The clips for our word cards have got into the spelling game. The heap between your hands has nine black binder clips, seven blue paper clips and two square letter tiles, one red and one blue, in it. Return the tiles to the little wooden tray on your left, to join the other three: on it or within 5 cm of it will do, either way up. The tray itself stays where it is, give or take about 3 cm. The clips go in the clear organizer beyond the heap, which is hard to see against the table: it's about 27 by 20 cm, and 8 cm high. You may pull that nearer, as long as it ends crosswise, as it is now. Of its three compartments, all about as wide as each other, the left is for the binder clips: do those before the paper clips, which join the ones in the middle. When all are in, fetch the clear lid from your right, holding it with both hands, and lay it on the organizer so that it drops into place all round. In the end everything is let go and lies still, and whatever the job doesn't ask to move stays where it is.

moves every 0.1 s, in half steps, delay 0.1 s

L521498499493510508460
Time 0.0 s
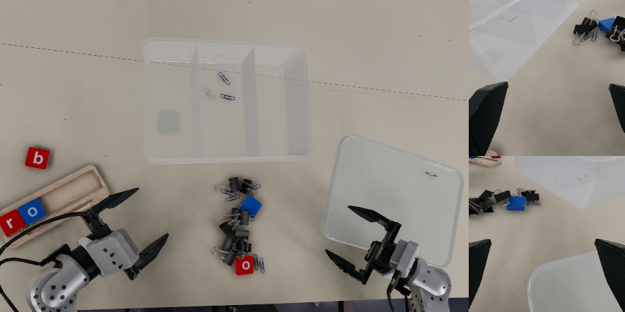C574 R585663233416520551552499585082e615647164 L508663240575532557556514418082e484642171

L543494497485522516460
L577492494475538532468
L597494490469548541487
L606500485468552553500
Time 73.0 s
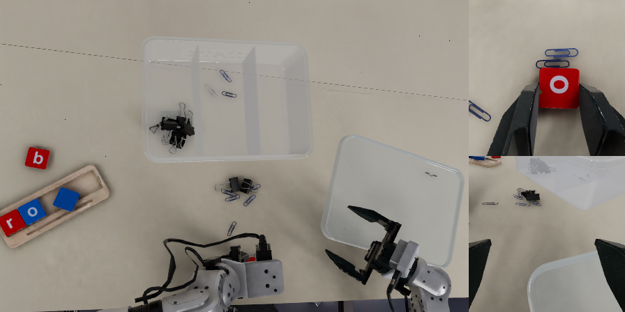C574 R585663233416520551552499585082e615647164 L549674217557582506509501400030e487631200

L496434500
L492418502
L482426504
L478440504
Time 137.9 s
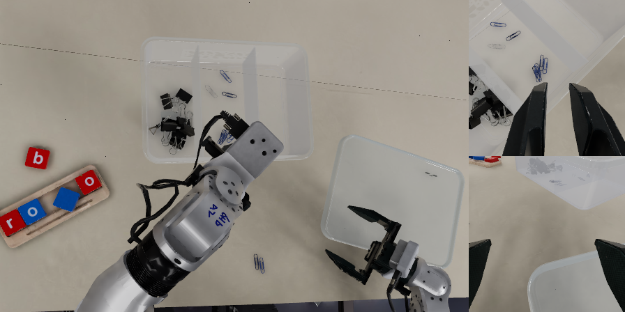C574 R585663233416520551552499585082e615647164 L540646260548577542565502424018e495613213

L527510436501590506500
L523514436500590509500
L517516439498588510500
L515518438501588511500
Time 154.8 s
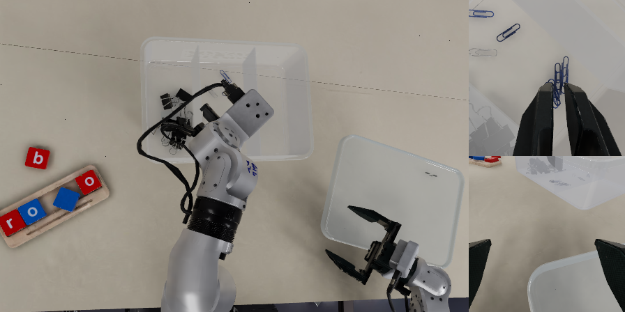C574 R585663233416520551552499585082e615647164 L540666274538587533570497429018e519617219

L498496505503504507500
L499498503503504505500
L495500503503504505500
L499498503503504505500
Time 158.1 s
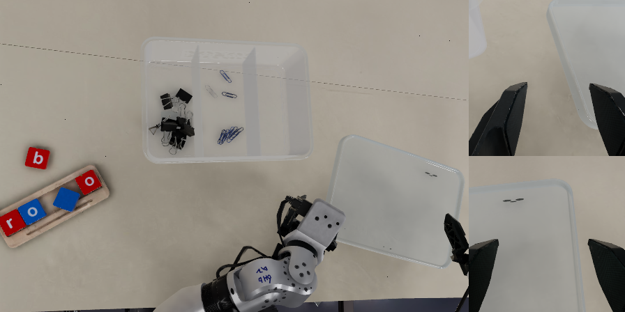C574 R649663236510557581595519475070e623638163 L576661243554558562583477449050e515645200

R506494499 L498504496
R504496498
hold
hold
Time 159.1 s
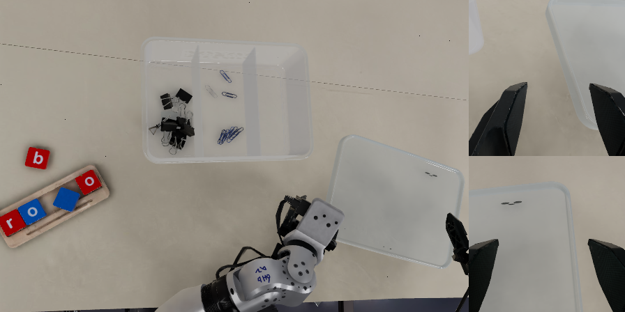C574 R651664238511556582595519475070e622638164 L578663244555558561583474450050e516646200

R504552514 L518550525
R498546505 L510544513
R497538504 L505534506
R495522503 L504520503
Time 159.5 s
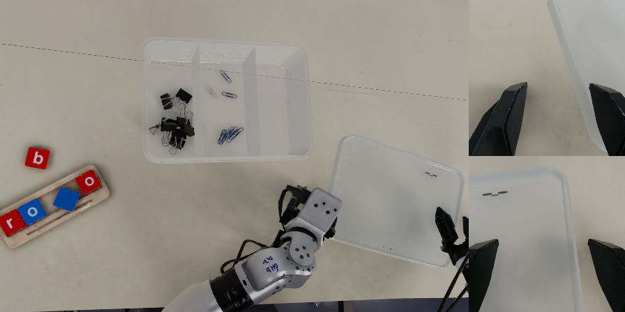C574 R651672239512557581595519473070e621640167 L580670247554558561583475450050e518645201

R493510503 L504512498
R479504508 L504504498
R466502512
R454502515
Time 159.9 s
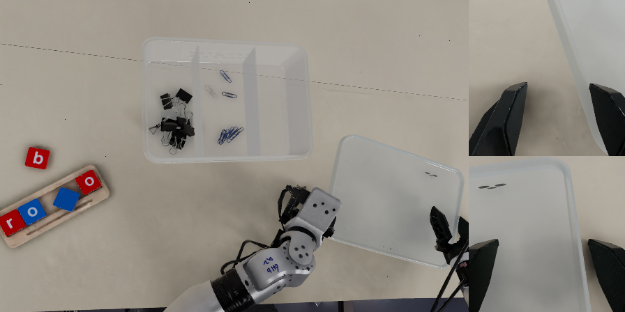C574 R650674240512557581595518473070e620642167 L581671247554558561583475450050e518646200

R448502516
R448500516
R450500515
R461502512 L506504499
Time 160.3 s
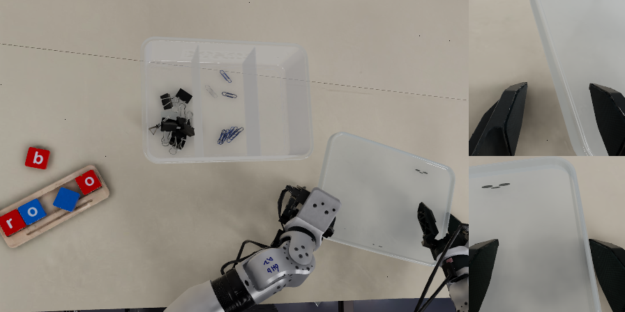C574 R643674241513557581595517472070e618644166 L581672247554558561583475450050e519646200

R471504509 L514508496
R477506508 L516508497
R477506507 L513504498
R478506506 L506504499
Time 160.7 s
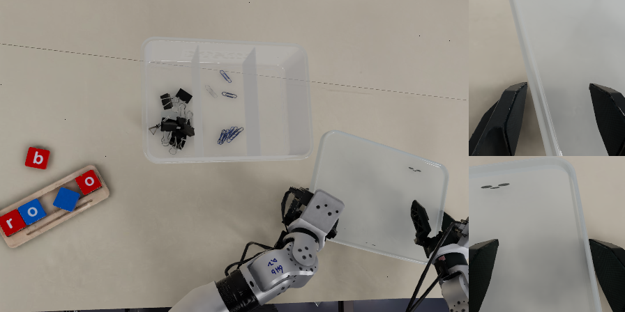C574 R641674242514557581595516472070e616646166 L583673247554558561583475450050e520646200

R480506505500496504500 L505504496
R480506505500494504500 L505502496
R480506505500494504500 L504502494
R480506505500494504500 L504502494
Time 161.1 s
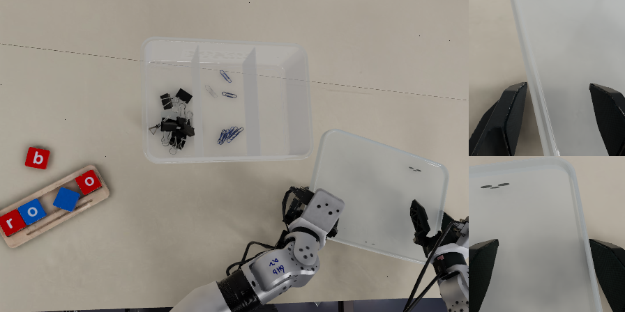C574 R641674242515557581595516471070e616646166 L583673247553557562583476450051e521646200

R480506505500494504500 L506502493
R482506504500494504500 L506502493
R484504503500494504500 L504502494
R486502504500496504500 L504502494
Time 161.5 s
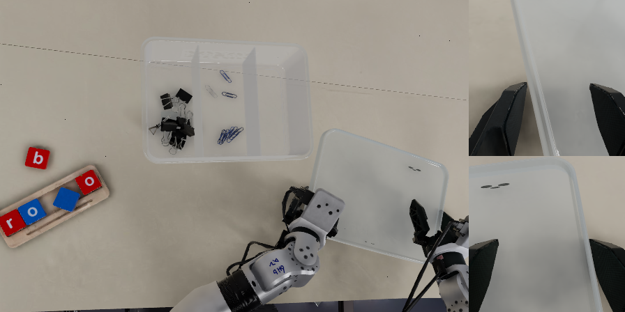C574 R640674242515557581595516472071e616646166 L583673247553558562584476451051e521646200

R488502503500496504500 L505502496
R488502503 L505502496
R490502502 L505502496
R490502502 L505502496
R489502501 L505502496
R490502502 L505502496
R490502502 L505500496
R489502501 L504502494
R490502502 L504502494
R490502502 L506500493
R489502501 L505502496
R490486502 L505484496
R490468502 L506468493
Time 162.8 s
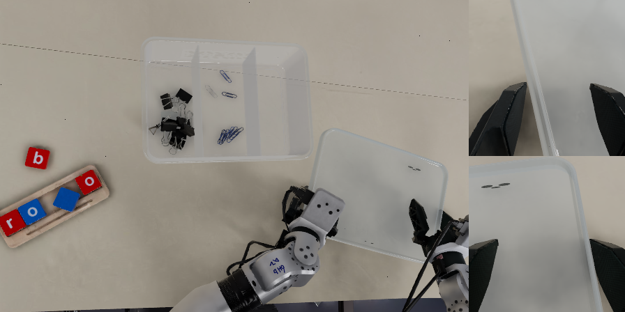C574 R640674243514557581595516472071e616646167 L582673247552558563584478451051e521645201

R489438505501496506500 L509434491
R495408509504496503500 L516402492498502492500
R494392512505494502500 L515384490498500492500
R493392508504492503500 L512382488497498493500
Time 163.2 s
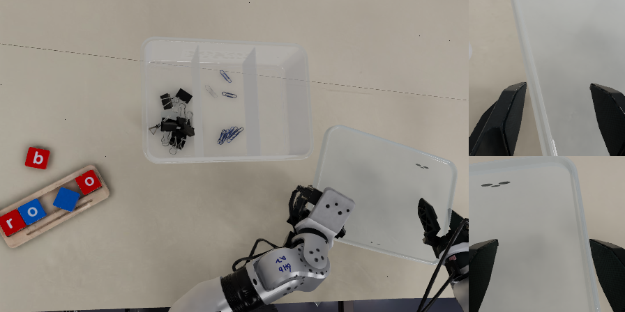C574 R639662244512559580595517474071e619643171 L581661247549560563586480453052e521643203

R466406523500490504500 L486394498495498494500
R439422535498488505500 L460410510495496494500
R410458547498486505500e478500584 L432442524495496494500
R398488551495486504500e468506568 L420464531497496493500
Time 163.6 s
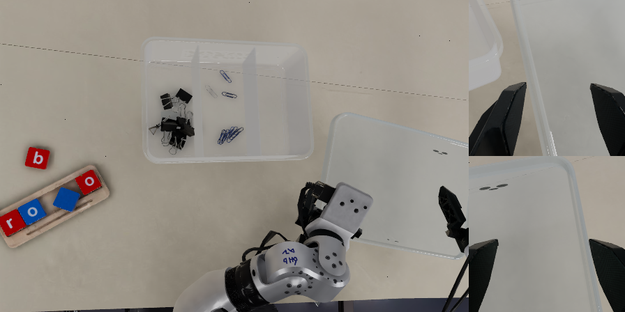C574 R631646250508557582596518478071e619640184 L574647250545562565588480458052e520639207

R390504557494486505500 L412478537497496493500
R389500564496488506500 L412480537497494493500
R390500563498488505500 L413480537497496493500e451488503
R390500563497488504500e472490544 L414482538496496491500e454484502
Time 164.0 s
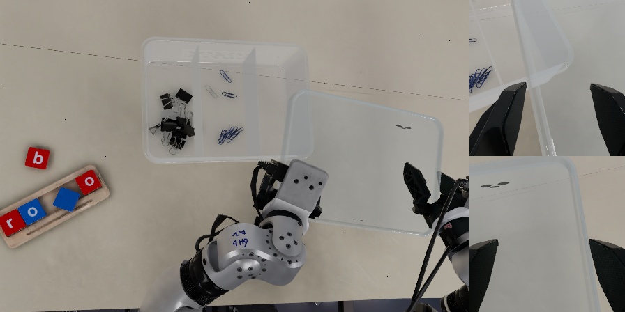C574 R612647261501560580597519485071e612641195 L555646258539563567591482464052e510636209

R389500566497490504500e472482544 L413484541496496491500
R386500567496490506500 L410482543497494493500
R386500567497490508500 L409482545499492494500
R388500566498490505500 L413480546499494494500
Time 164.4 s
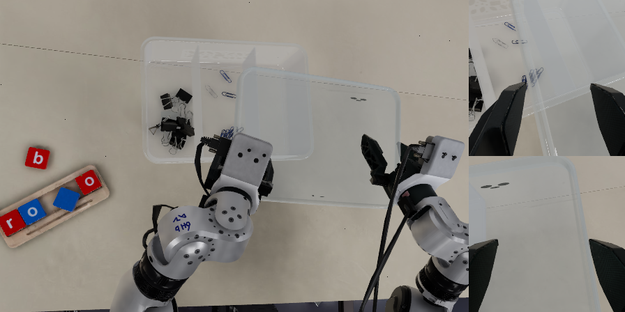C574 R593647272495561579598520491071e605638204 L536646265535566567593481469052e501632209

R389500566497490504500 L414478547501494493500
R388498568497490504500 L411478551501494493500
R391500565497490504500 L415480549501494493500e458438500
R397500562499492503500 L421480548501494493500
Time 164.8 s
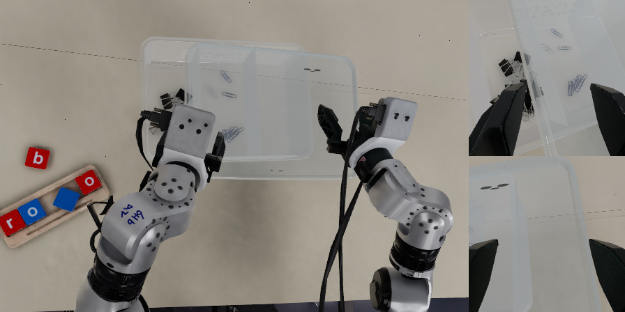C574 R572648285488563577598521497071e593631213 L516645273531568566595481475052e493623209

R419498549501494502500 L442482541503496492500
R438496538501496502500 L460482532506496493500
R462494522 L482482522506498495500
R477490511 L496478515508500494500
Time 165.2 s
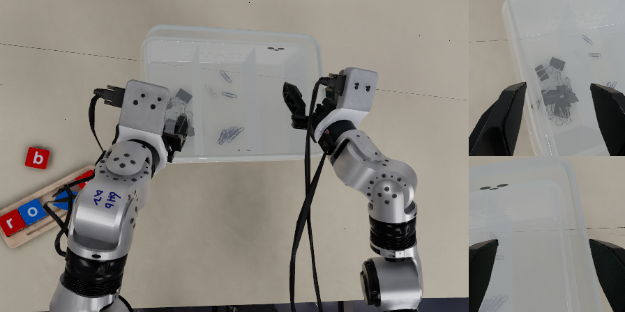C574 R564649290487565575598521499071e587626217 L508646277529570566596481479052e490617209

R487484506 L506474513508502494500
R487480506505498502500 L508472512510502493500
R487480506505498502500 L507474510508502494500
R487480506505498502500 L507474510510502493500
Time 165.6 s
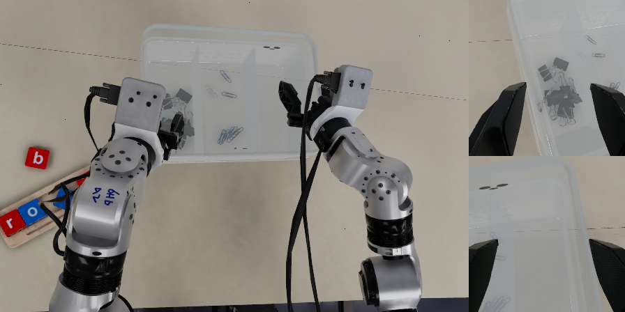C574 R564650290487565575598521499071e586625217 L508645277529569566596480478052e490617209

R488484503 L509476509508502494500
R490488502 L510482506506502495500
R491492500 L510490502
R491494500 L510494502
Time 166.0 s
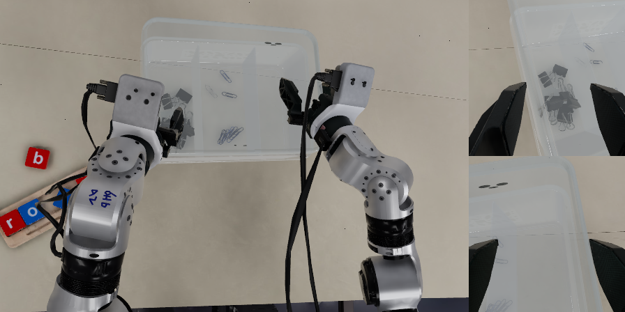C574 R564648291487563576598521499071e586624218 L508643278530567568595480478052e490616209

R491496500 L509496500
R491496500 L509498500
R491496500 L509498500
R491496500 L509498500
R491496500 L509498500
R491496500 L508498498
R491498500 L508498498
R491498500 L508498498
R491498500 L508498498
R491498500 L508500498
R493510499 L511512499
R496524500 L512526501
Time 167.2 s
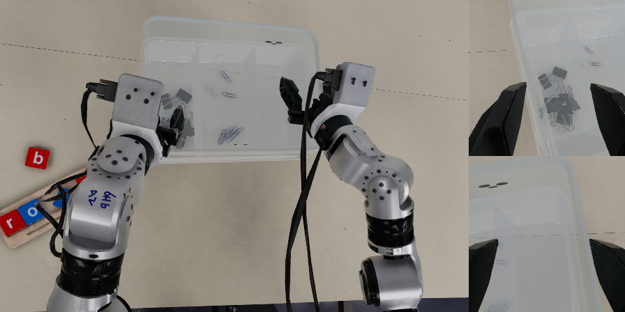C574 R564649291487563576598521499071e586625217 L508643278530566569595480478052e490617209

R496532500 L512532501
R496534500499498503500 L511534499
R489524496 L504524498
R482516495 L496514497
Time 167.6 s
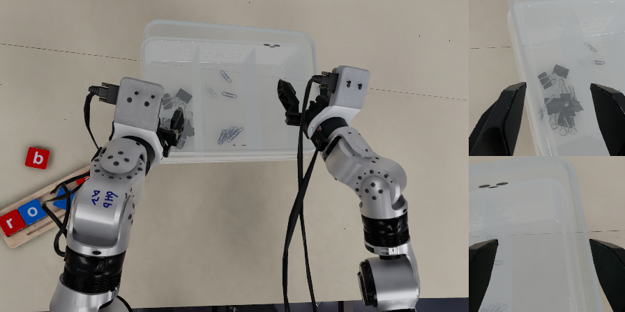C574 R564653291487563576598522499071e586626217 L508648279530566569595479478052e490619209

R480508494 L496510495
R477504493 L493510494
R480504494499498498500 L497512495
R481504493501496497500 L499516494497502495500
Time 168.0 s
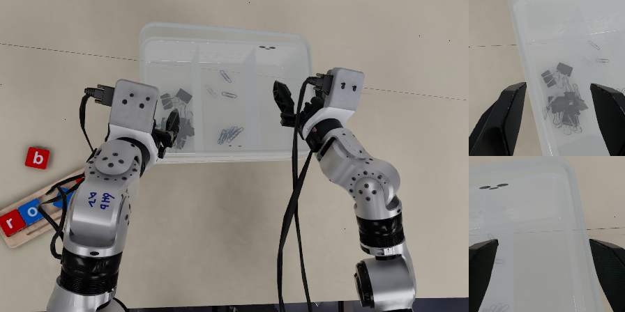C574 R563653291488563576598521498071e585627217 L507648278530566569595479478052e489619208

R486506493500496496500 L501518493497502493500
R485504492500496496500 L501520493498502492500
R485506492 L503516492499502494500
R485506492499496498500 L503512492
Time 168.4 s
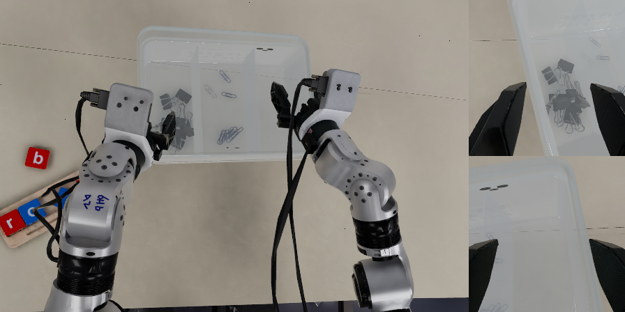C574 R562654291490563577598518498071e585628216 L506651277532565568595476478052e488620207

R489506485 L507504486
R490506478 L508502480
R490506478500496500500 L509502482
R490508485 L510502489501502497500
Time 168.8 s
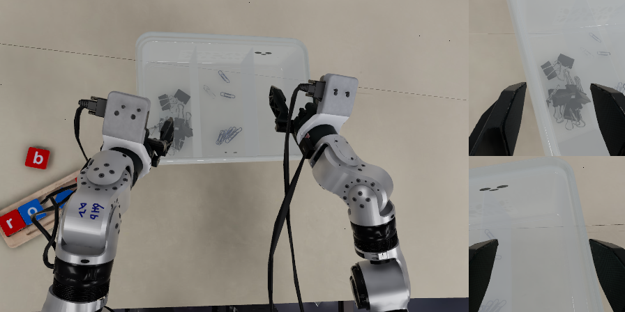C574 R562654288491563577599517499071e585630215 L506652275532565569595476478052e487623204

R490508489504496503500 L507504492505502496500
R489510492505496502500 L508506494506502495500
R489508492507498501500 L509506496507502497500
R490508494507498501500 L509506496507502497500
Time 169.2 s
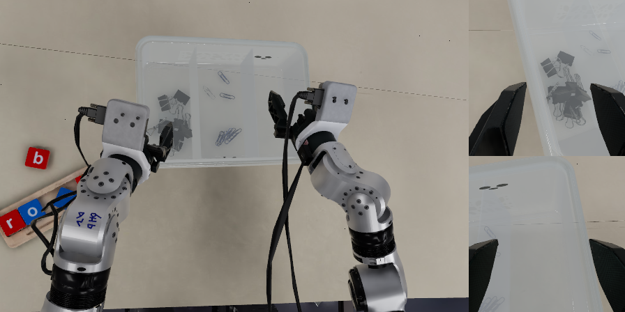C574 R562655287490560579599517499071e586633214 L506653274533563571594476477052e486624203

R493508494505498502500 L510506498507504497500
R491510495505496502500 L510508498505504497500
R492510497 L511508499
R493510499 L511508499
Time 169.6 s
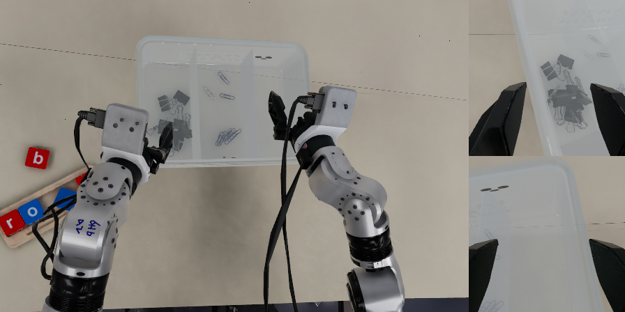C574 R562655288490557582598518500071e587634213 L506653275533559574594477476052e485626201

R496512502 L512510501
R497512504 L513510505
R496512502 L511510504
R495512498 L511508499
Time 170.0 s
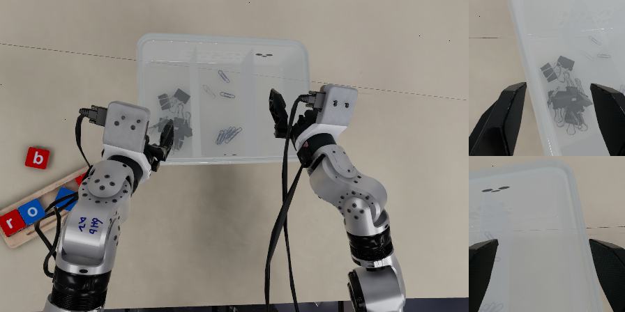C574 R562655289490556582598518500071e587634213 L506654276533559574594477476052e486626202

R494512496 L509508496
R494512496 L508508494
R493512494 L508508494
R493512494 L509508496
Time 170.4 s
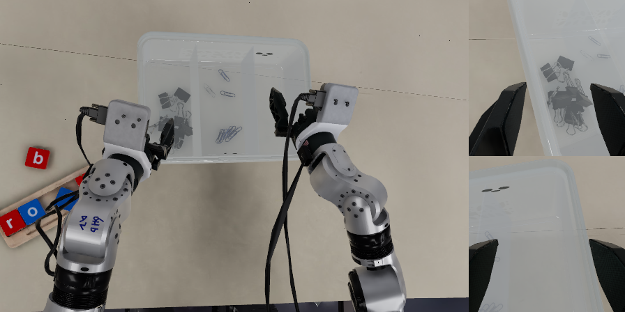C574 R562655289490556582598518500071e587634213 L506654276533559574594477476052e486626202

R493512494 L511510495
R493512494 L509510496
R493512494 L508508494
R493512494 L508508494
R493512494 L508508494
R493512494 L509508496
R493512494 L509508496
R500506496 L503504496
R504500500 L497498499
R511500499497496499511 L497498499498502501531
R515500499498498501511 L495500498498500501531
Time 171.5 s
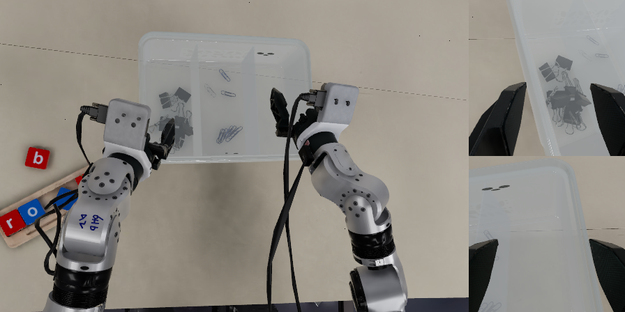C574 R562654289487557581598518503076e587633213 L508653276537558573593474474065e486625203

R520502500499502498506 L487504500500496504517
R525504501498506496500 L480506500498494505500
R525506501498508496500 L480506500498494505500
R525506501498508496500 L478508500498494505500
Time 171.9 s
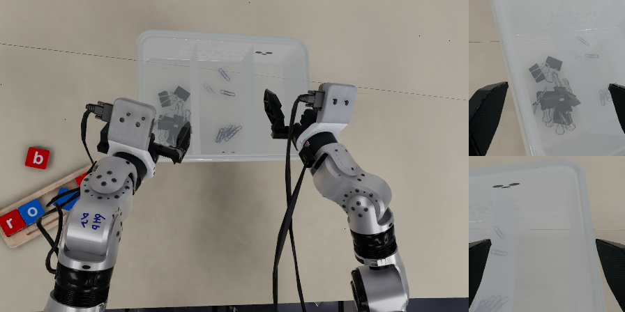C574 R561654288484557581598520506082e588633213 L509652276538557572592474472082e486625203

R525506501500508496500 L479508499498494505500
R528508502500508496500 L482508500498494505500
R525508501498508496500 L484506499498496505500
R519506502498506496500 L488504499
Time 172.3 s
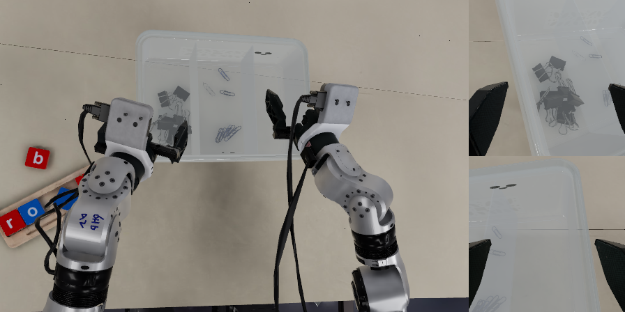C574 R562654288485557581598519504082e588633213 L507653276536558573593475474082e486625203

R514504502 L495504498
R509504500 L497504499
R504502500
hold
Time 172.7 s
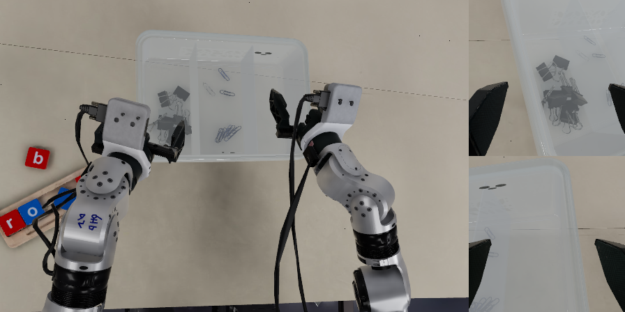C574 R563655289487557581598519503082e588633213 L507653276535559573593475474082e486625203

hold
R503484501 L497484499
R506468499 L493466499
R506452480 L495452480
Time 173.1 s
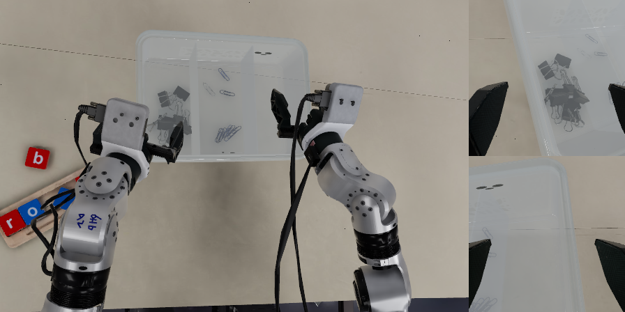C574 R565653289488558581598518502082e589634213 L505652276534560572594477475082e485624202

R502444462 L501444464
R499448441 L508448441
R500458429 L511452430
R498464435 L515458438505504496500
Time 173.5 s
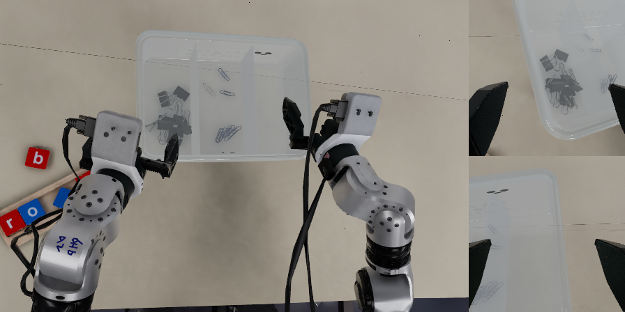C574 R566645280489558581598518500082e590635212 L503645267533561572595477476082e481623197

R495468447 L514458451505504496500
R496482469 L510470473505502496500
R495492485 L506482488
R495500494 L504492498
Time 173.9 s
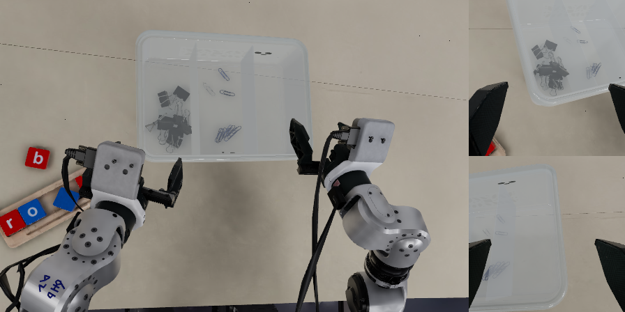C574 R567641274488557582598518501082e589638210 L505640261534559573594477475082e478623193

R494502496 L502496499
R492502497 L502496499
R492504497 L502496499
R495504498
